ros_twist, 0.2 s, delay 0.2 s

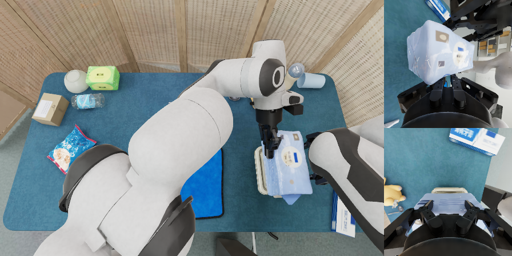R 417 -333 200, -1 12 -99, -99 -12 0, 85. L 437 -217 202, -70 -23 -68, -68 -10 73, 13. Camera 246 8 849, 35 4 -94, 12 -99 0

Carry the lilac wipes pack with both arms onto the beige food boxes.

right_twist: {linear: {x: -0.002, y: 0.001, z: -0.015}, angular: {x: 0.01, y: 0.02, z: -0.03}}
right_gripper: {position: 0.085}
left_twist: {linear: {x: -0.002, y: -0.001, z: -0.017}, angular: {x: 0.02, y: -0.01, z: -0.01}}
left_gripper: {position: 0.013}
